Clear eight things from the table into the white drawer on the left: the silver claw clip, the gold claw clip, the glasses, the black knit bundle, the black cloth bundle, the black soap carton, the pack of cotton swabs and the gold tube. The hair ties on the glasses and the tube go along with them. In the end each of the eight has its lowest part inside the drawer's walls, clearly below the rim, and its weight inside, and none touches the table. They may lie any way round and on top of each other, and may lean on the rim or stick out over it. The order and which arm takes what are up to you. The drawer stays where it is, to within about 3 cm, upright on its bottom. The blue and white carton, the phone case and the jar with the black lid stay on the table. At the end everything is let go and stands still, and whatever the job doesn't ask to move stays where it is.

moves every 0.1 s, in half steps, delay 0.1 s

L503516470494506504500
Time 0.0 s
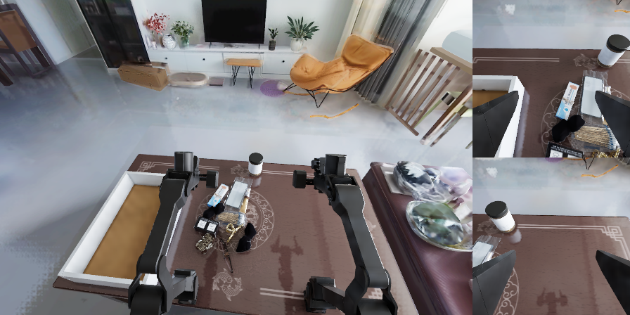C546 R571648372505563578600502493087 L456652378503566575600503494087

L507530442487512509500
L509570409469526519500
L511598395458538525500
L511616390451548526500
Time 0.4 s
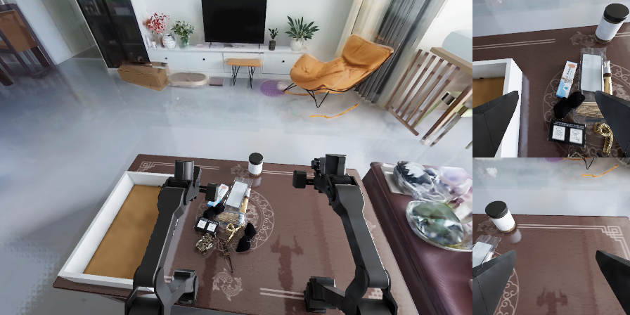C546 R571649372505563577600502492086 L457662365505576565598509481087

L512618393450552523500
L512618393450550517500
L510616392453548511500
L510594412467532505500
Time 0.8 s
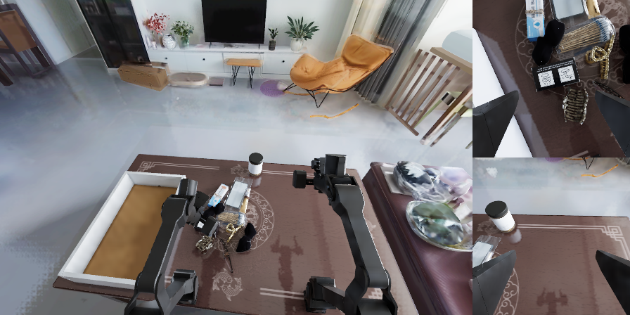C546 R571649372505563577600502493086 L459688340511596527581507441087

L507572433479518502500
L504534469491508500500
L502508490
hold
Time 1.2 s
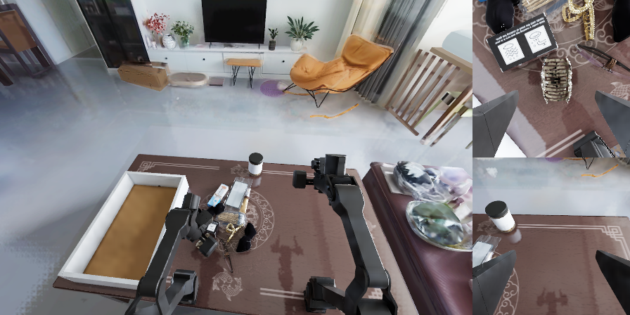C546 R571649372505563577600502493086 L460697331513598516575501434087

hold
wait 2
L507528503503494499500
L513556506503488499500
L509574504500490500500
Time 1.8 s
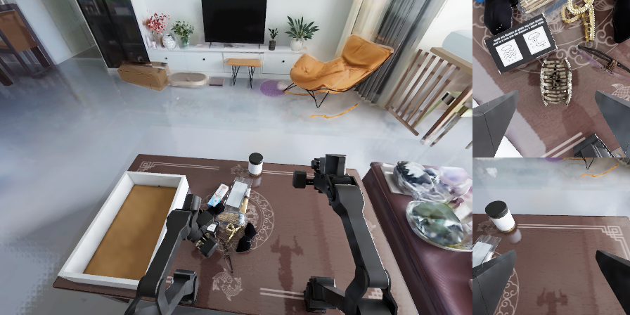C546 R571649372505563577600502493086 L462702331513597518577501437087

L506574507
L504562506
L505548504
L503534503500500500488
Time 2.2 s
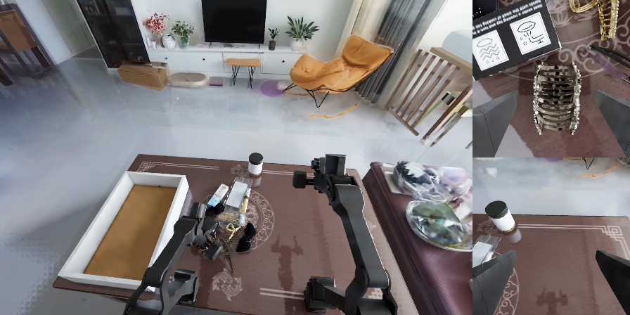C546 R571649372505563577600502493086 L463714332512598518578502438087

L501526503500500500488
L499514502500500500460
L500506500500500500460
L500500500500500500460
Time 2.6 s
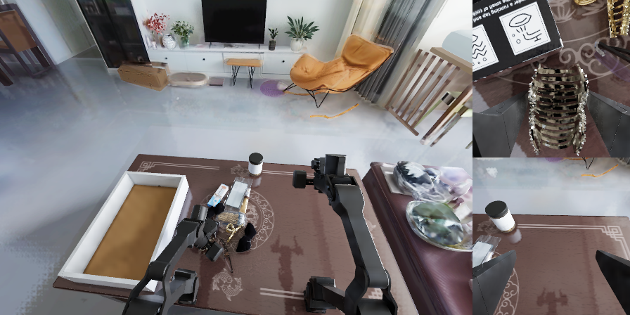C546 R571649372505563577600502493086 L463717333512598518578502438048

L501500498500500500460
L500500500500500500460
L500502500500500500460
hold
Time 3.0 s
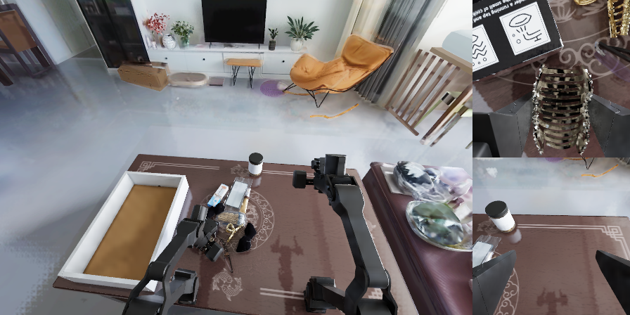C546 R571649372505563577600502493086 L463717333512598518578502438047

L498472499
L495444497
L484420501500496500490
L475414502500494500490
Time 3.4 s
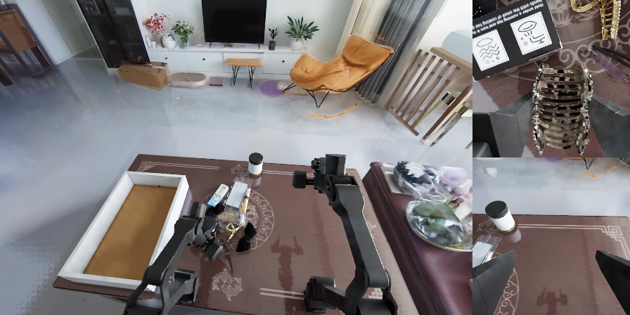C546 R571649372505563577600502493086 L462710332512598518579502439047

L483446503
L495482502
hold
hold
